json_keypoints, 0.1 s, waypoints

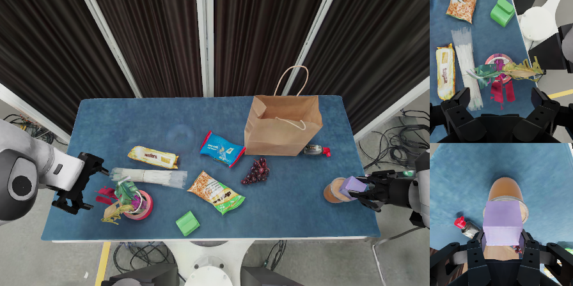R 367 -465 148, 32 43 -85, -80 59 0, 45. L 306 299 251, -5 -20 -98, -97 24 0, 85. Camera 179 -33 869, 41 3 -91, 4 -100 -1
{"right": {"points": [328.3, -515.6, 249.6, 392.6, -483.8, 148.1, 340.5, -445.4, 147.8]}, "left": {"points": [311.8, 323.3, 367.9, 254.7, 311.3, 250.7, 356.5, 286.6, 250.5]}}

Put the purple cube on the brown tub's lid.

{"right": {"points": [330.2, -514.8, 248.4, 377.4, -470.4, 146.6, 357.5, -456.1, 146.6]}, "left": {"points": [312.5, 322.5, 367.9, 254.6, 310.4, 251.0, 356.6, 285.8, 250.1]}}
